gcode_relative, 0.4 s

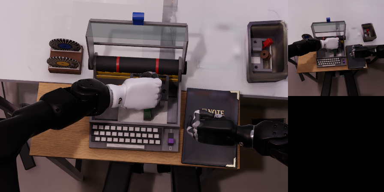R 432 -166 160, 56 30 -77, -35 93 10, 23, tips -28 93 160, -33 138 175, -34 100 113, -51 109 108, -69 116 101. L 512 -39 138, 57 -3 -82, -14 -99 -6, 9, tips -11 115 150, -9 156 145, 8 124 97, 22 122 94, 44 125 93. Camera 157 -28 1267, 28 -1 -96, -2 -100 0

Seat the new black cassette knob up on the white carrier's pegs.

T1 G91 G1 X0.0 Y0.0 Z0.0 A0.0 B0.0 C0.0 S28.7
T2 G91 G1 X0.2 Y0.4 Z-10.8 A-0.7 B-0.1 C0.0 S0.0
